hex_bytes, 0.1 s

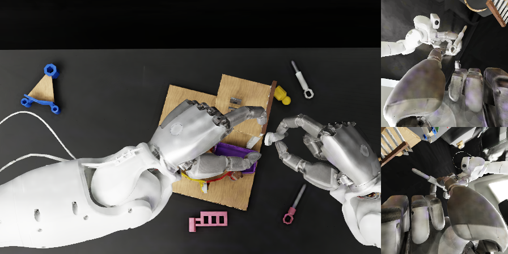R 151 714 129, -85 45 29, -17 30 -94, 10, tips -44 -85 192, -42 -102 192, -26 -77 96, -8 -80 90, 10 -86 79. L 104 669 119, 87 49 5, 13 -34 93, 44, tips -51 69 196, -49 122 196, -25 79 99, -6 81 93, 14 87 84. Camera 1030, 0 98 20, 100 0 0

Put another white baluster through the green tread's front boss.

800800800800800800FFF80080080080080080080080080080080080080080080080880481480080080083A800800800800800800800800800800800800800800800
